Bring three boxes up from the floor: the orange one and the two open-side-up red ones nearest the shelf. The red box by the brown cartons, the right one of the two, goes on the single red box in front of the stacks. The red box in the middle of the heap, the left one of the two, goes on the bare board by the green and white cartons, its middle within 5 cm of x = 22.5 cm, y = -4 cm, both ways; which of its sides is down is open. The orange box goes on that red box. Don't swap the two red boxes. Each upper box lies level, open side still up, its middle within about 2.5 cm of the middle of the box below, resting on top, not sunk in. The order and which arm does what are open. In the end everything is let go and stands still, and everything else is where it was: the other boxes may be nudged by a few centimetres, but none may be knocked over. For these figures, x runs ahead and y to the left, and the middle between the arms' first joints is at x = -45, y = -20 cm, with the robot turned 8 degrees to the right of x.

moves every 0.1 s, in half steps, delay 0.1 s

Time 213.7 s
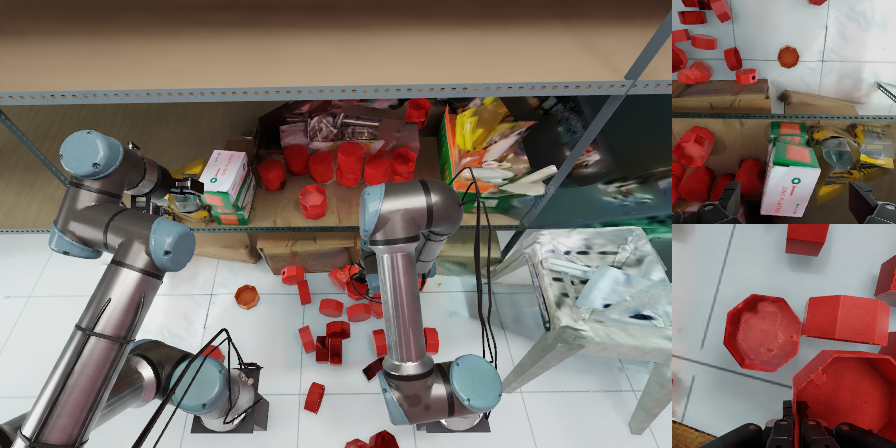C556 R522830401500600500404500473005 L402667384499588548400499499087

R366354534498494500495
R334310527498494498495
R361340516
R347312499498494498495
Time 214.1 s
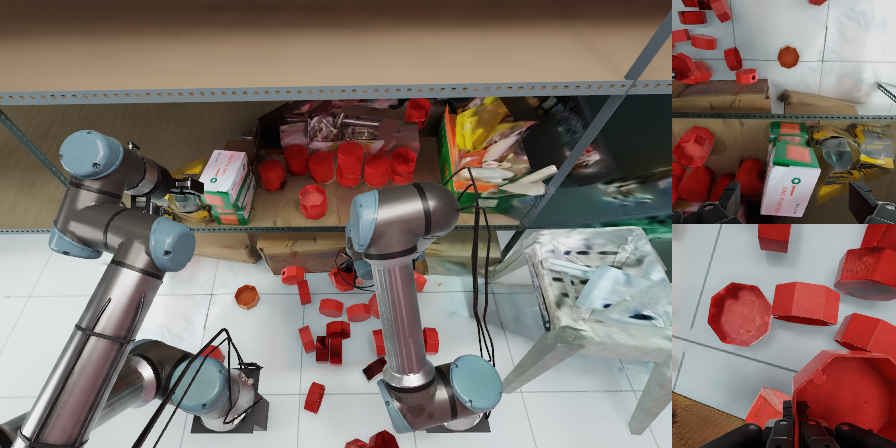C556 R508814406500600499404500471005 L402667384499588548400499499087

R339288476498494498495
R371328475
R364304456
R368294437498496498495
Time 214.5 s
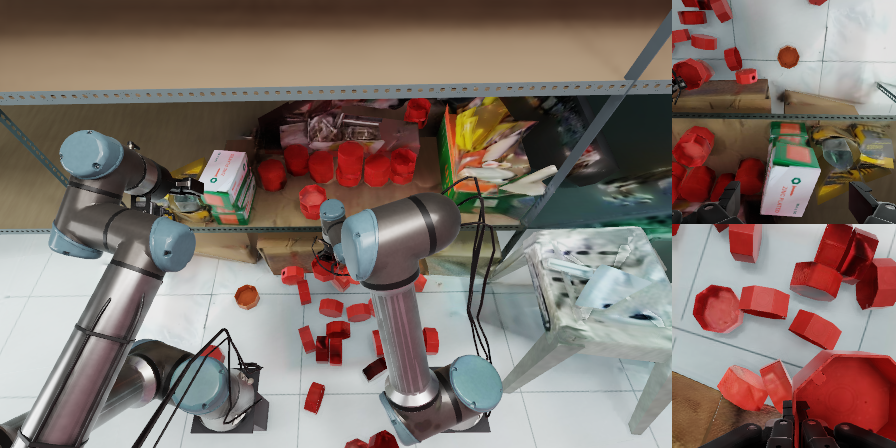C556 R492794405501600498405500469005 L402667384499588548400499499087

R397336445
R402332432
R418348433498496498495
R434374439
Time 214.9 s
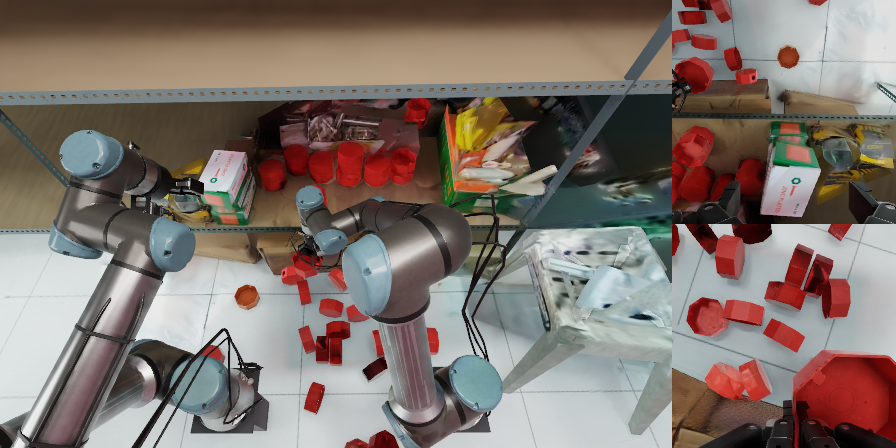C556 R476770398502600497405501468005 L402667384499588548400499499087

R454410456
R471446472
R485472485
R491486493
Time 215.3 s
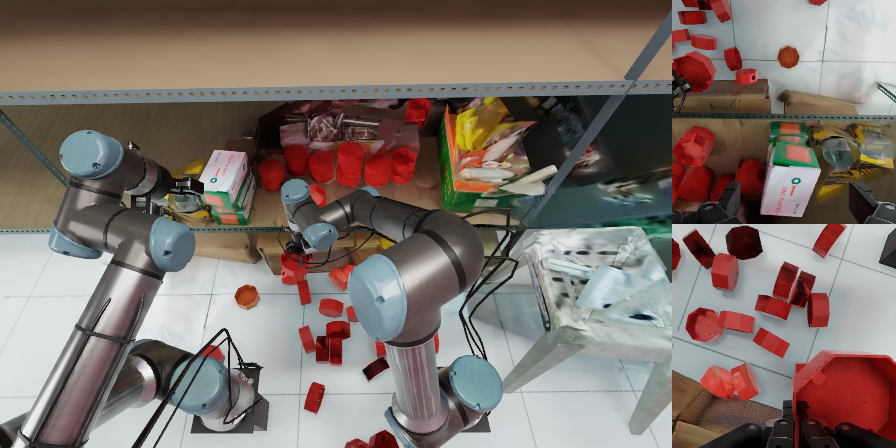C556 R470758392502600497406501467005 L402667384499588548400499499087

R496494496
R498496498
hold
hold
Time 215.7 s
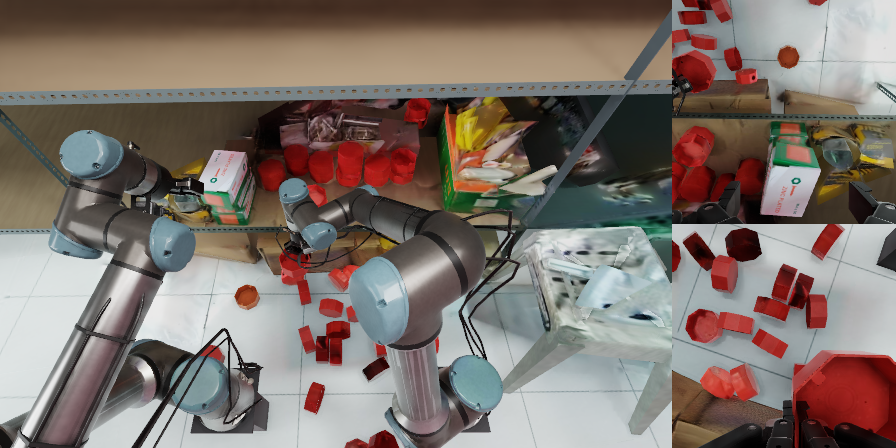C556 R469757392502600497406501467005 L402667384499588548400499499087

hold
R495500508
R484498529
R467494561500502500496
R450494597500504500496
R433494632
R422494661502506502496
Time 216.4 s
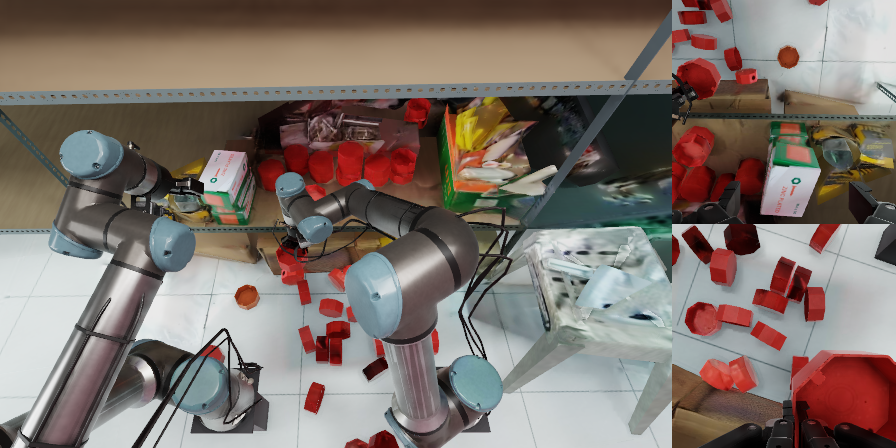C556 R466756398502600497406501467005 L402667384499588548400499499087

R413498682502506502495
R411502694502506502495
R411510698502506502495
R416516692502506502495
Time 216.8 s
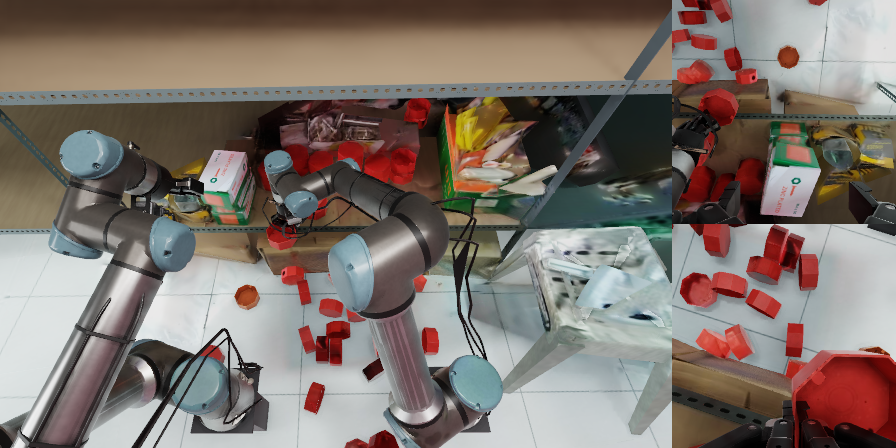C556 R456755419502600498405501469005 L402667384499588548400499499087

R423522679502506502495
R434524660
R446526637
R459526610502504502495
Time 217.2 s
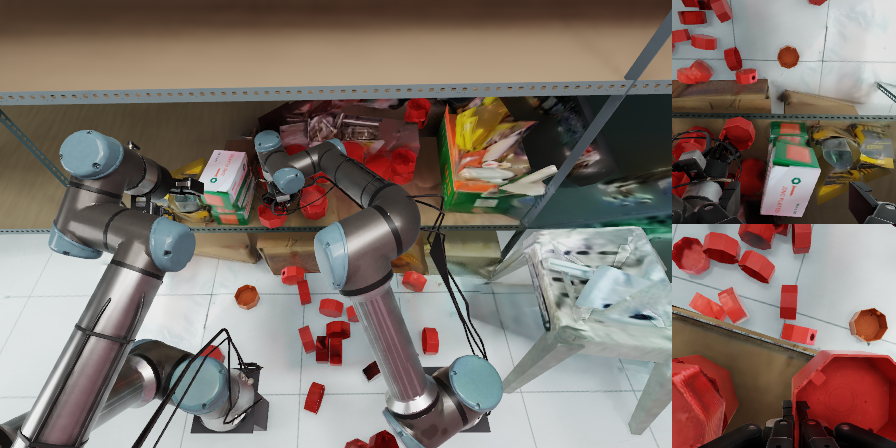C556 R447756439501600499404500471005 L402667384499588548400499499087

R471522579
R482518550
R490514527
R495510514
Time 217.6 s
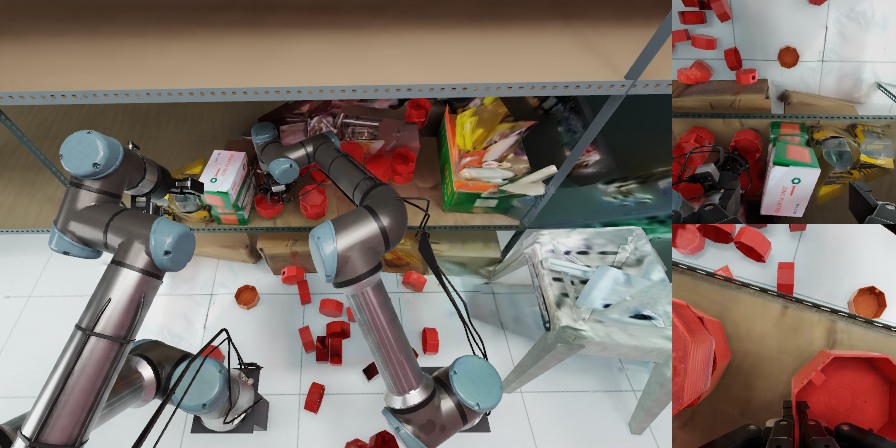C556 R442758452500600500404500473005 L402667384499588548400499499087

R499508506
R500508504
R502508502
R502508502
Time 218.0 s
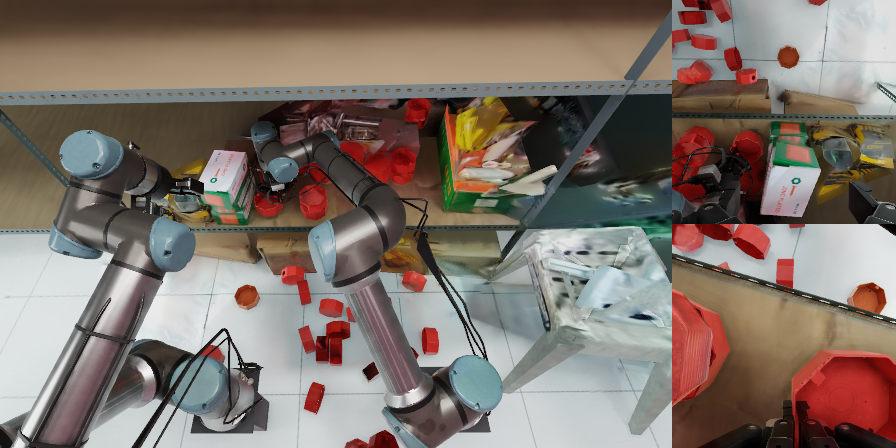C556 R441758453500600500404500473005 L402667384499588548400499499087

R502508500
R502508500
R500508500
R500506500
R500506500
R500506500
R500508500
R502510500
R502514500
R502514500
R502516500
R504516500
R502516498
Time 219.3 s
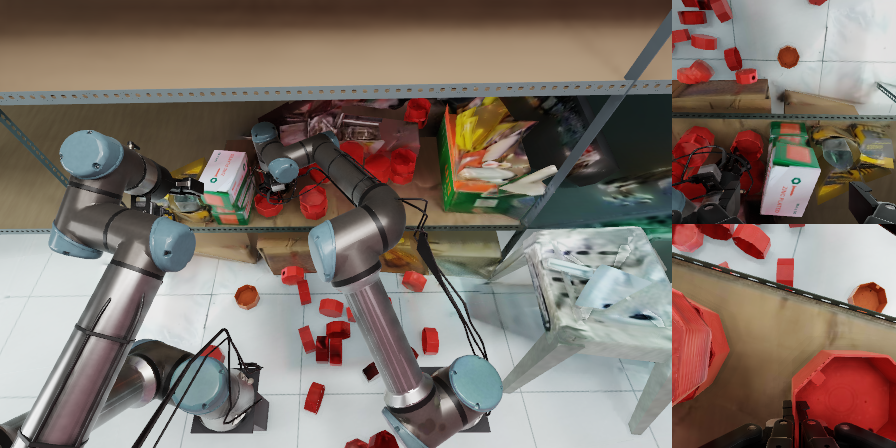C556 R442759453500600500404500473005 L402667384499588548400499499087

R502516498
R502516498
R502516500
R502514500
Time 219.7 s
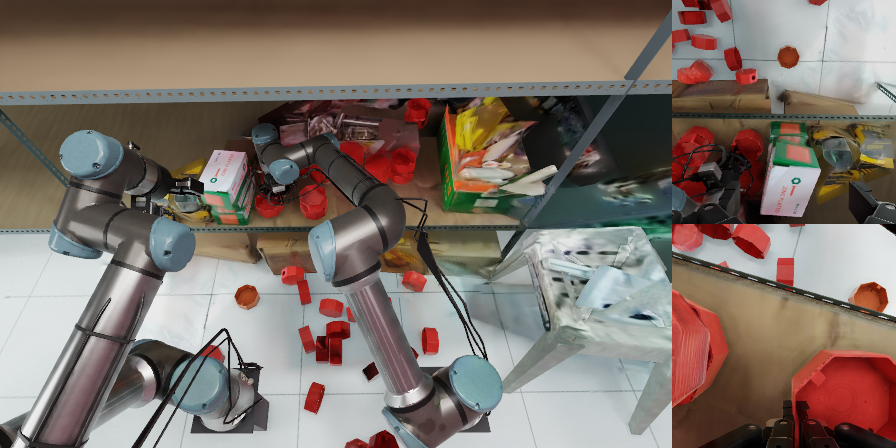C556 R442760453500600500404500473005 L402667384499588548400499499087

R502514500
R504514500
R504514500
R504514498
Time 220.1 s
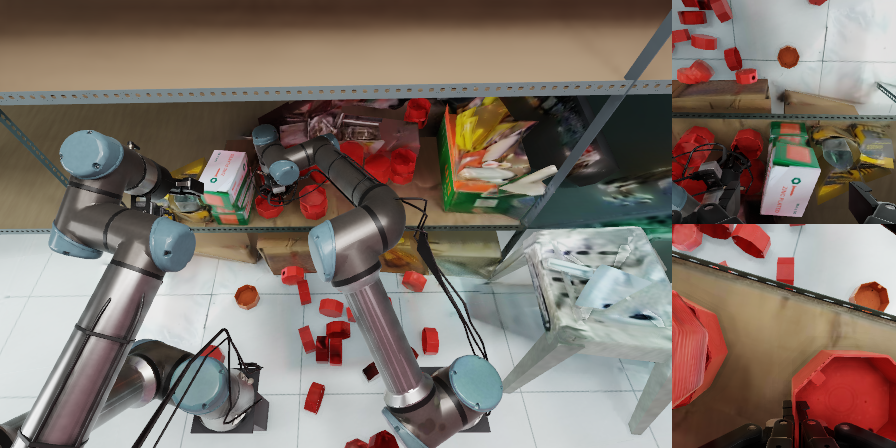C556 R442761453500600500404500473005 L402667384499588548400499499087

R502514498
R502512498
R502510500
R502508500
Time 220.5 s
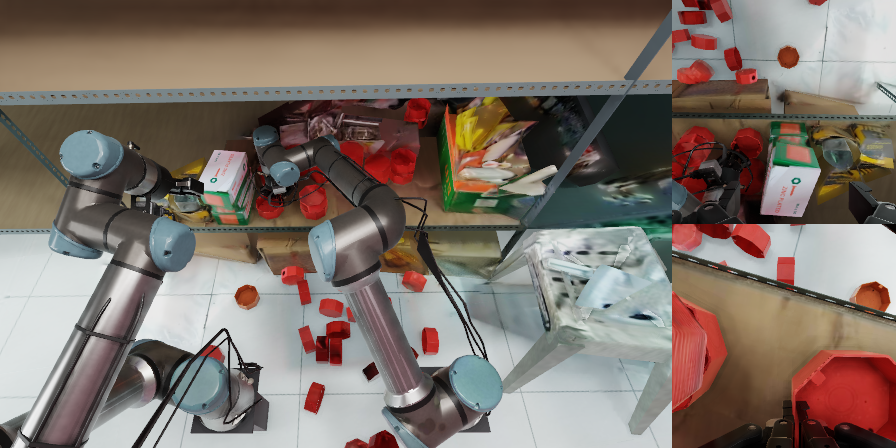C556 R442762452500600500404500473005 L402667384499588548400499499087

R502508500
R502506500
R502506500
R500506500
R500506500
R500506500
R500506500
R500506500
R500504500
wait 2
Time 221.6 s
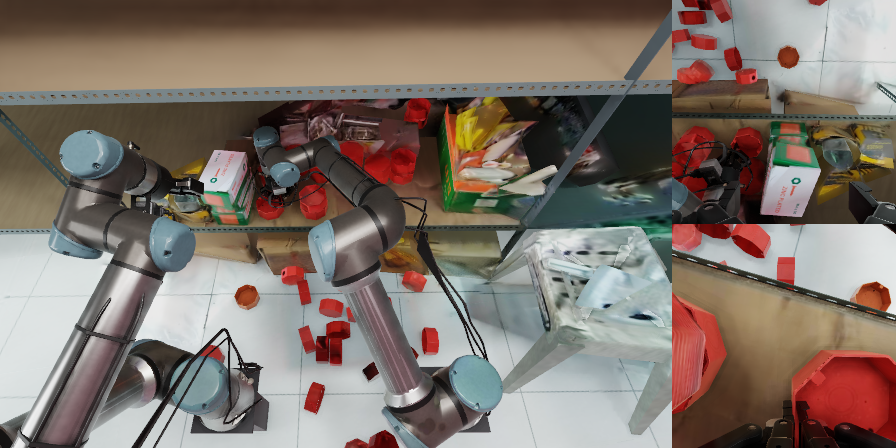C556 R442763452500600500404500473005 L402667384499588548400499499087

hold
R500502500498500500523
R502500500498500500523
R502500500498500500523
R502500500500500500523
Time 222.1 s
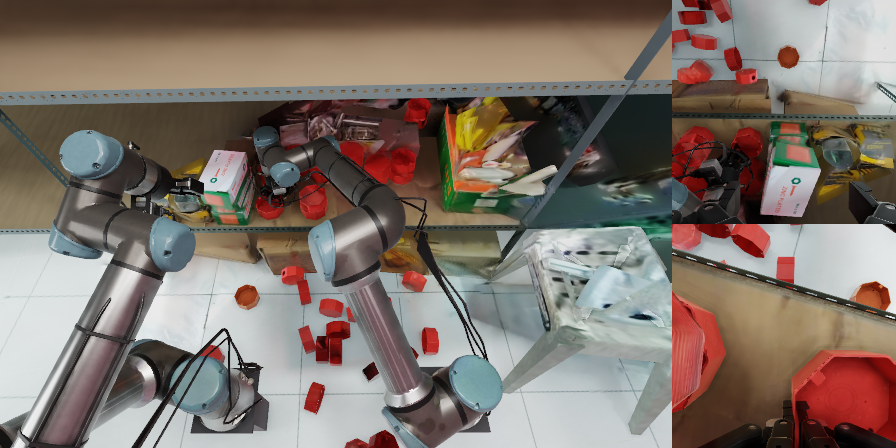C556 R442763452500600500404500473009 L402667384499588548400499499087

R502486500500500500513
R500472500
R500460500
R500450500
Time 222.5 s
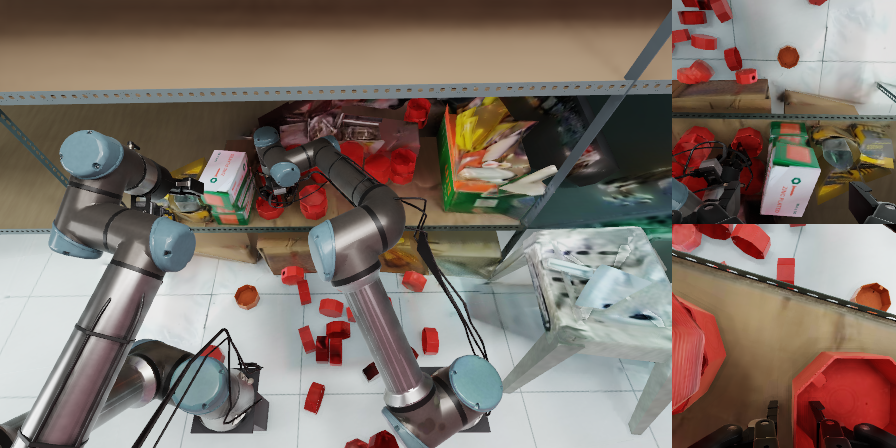C556 R442763452500600499404500473027 L402667384499588548400499499087

R500442502
R500440502
R500446502
R500456502
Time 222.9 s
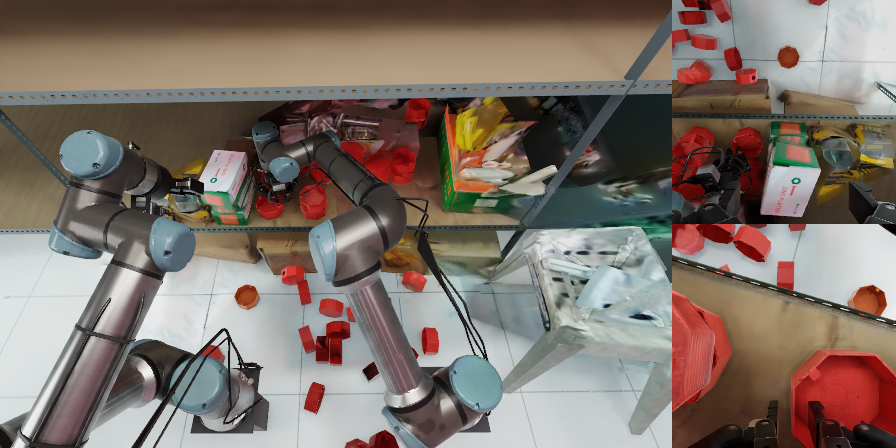C556 R442759452500600499404500473027 L402667384499588548400499499087

R500468500
R500478500
R500484500
R500486500
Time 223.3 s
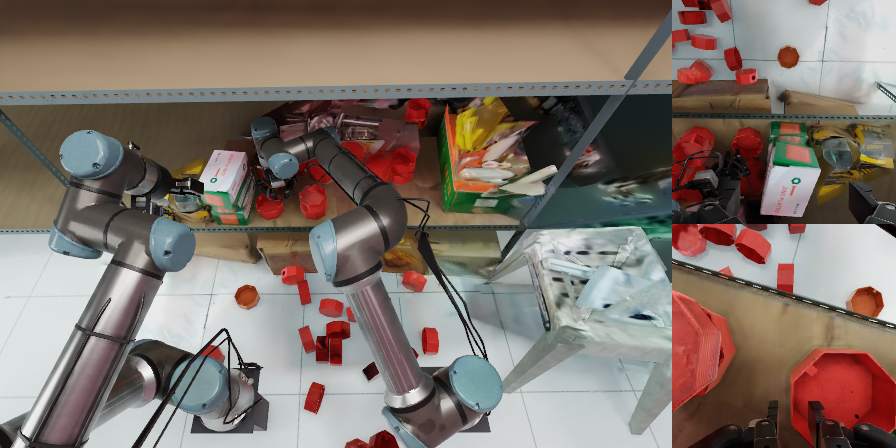C556 R442755452500600499404500473027 L402667384499588548400499499087

R500488500
R500490500
R500492500
R500496500
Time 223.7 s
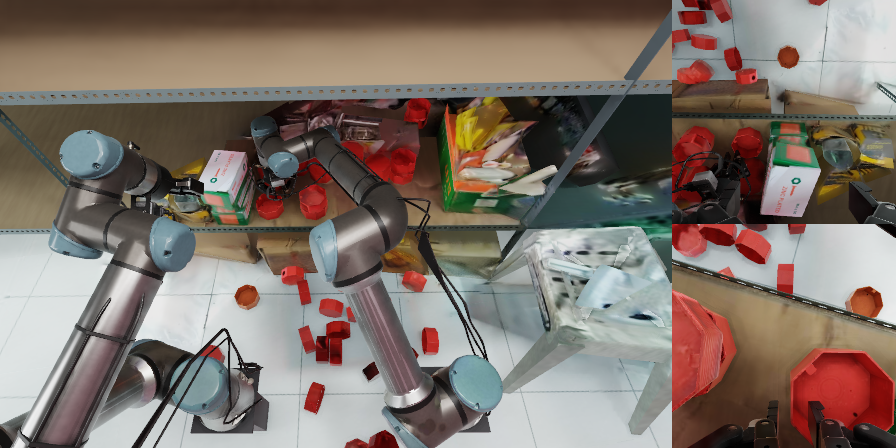C556 R442754452500600499404500473027 L402667384499588548400499499087

hold
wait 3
R495502490
R485500461502496500500
R469496418504492502500
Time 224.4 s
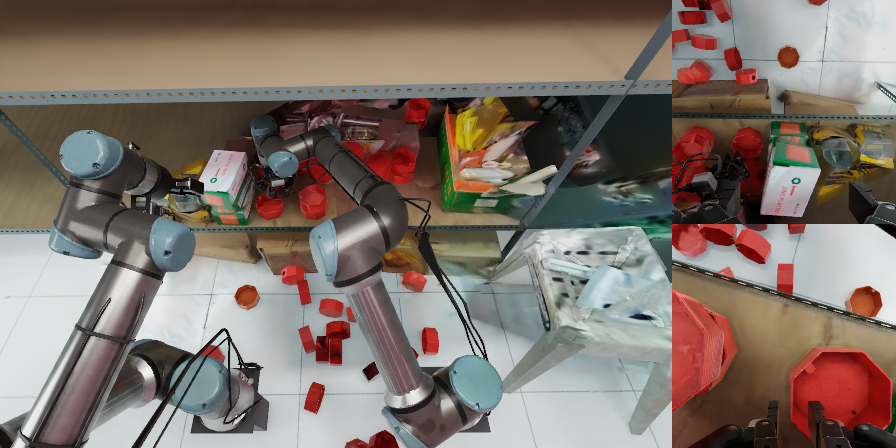C556 R442753452500600500404500473027 L402667384499588548400499499087

R454490367506488503500
R448490320506484505500
R451490281508482505500
R463494260509482507500
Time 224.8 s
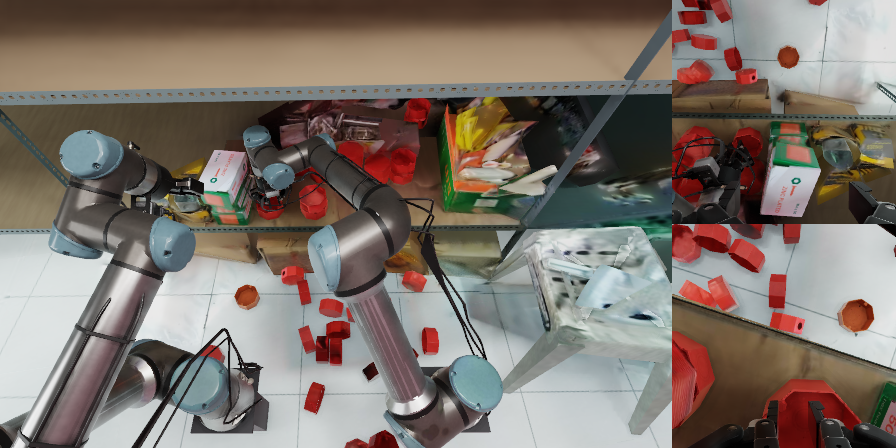C556 R437752439499600502405499469027 L402667384499588548400499499087

R477498257507482507500
R491502280507484507500
R499504325505486506500
R502504381502490504500
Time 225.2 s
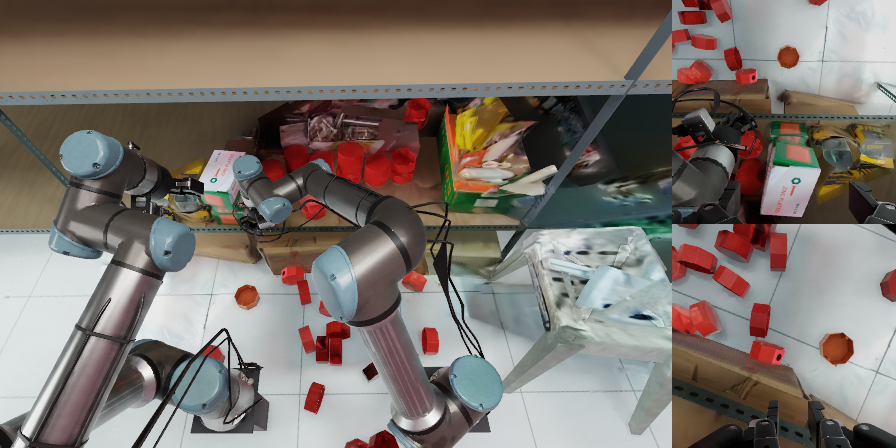C556 R434751414496600504407498463027 L402667384499588548400499499087

R502502430502494502500
R501502464
R500500482
R499500492
